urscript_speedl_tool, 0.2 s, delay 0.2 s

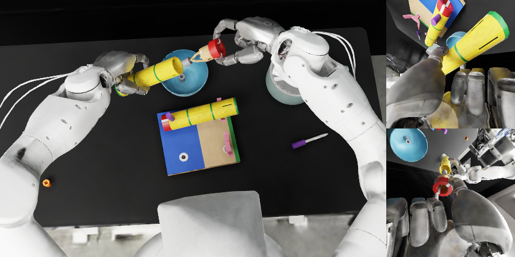R 64 974 466, -67 74 -9, 8 -4 -100, 45, tips -59 -64 200, -56 -121 200, -30 -76 98, -10 -80 92, 9 -86 81. L -134 1103 440, 44 90 -1, -8 5 100, 45, tips -49 70 195, -50 126 196, -25 80 96, -5 82 91, 13 87 82. Camera 1283, 0 96 26, 100 0 0

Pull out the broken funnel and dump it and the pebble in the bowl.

speedl(in_tool([0.004, 0.000, -0.002, 0.01, 0.02, 0.01]), a=5) # right
rq_move(155) # right
set_thumb([0.000, 0.000, 0.000]) # right
set_index([0.000, 0.000, 0.000]) # right
set_middle([0.000, 0.000, 0.000]) # right
set_ring([0.000, 0.000, 0.000]) # right
set_little([0.000, 0.000, 0.000]) # right
speedl(in_tool([0.000, 0.000, 0.000, 0.00, 0.00, 0.00]), a=5) # left
rq_move(161) # left
set_thumb([0.000, 0.000, 0.000]) # left
set_index([0.000, 0.000, 0.000]) # left
set_middle([0.000, 0.000, 0.000]) # left
set_ring([0.000, 0.000, 0.000]) # left
set_little([0.000, 0.000, 0.000]) # left
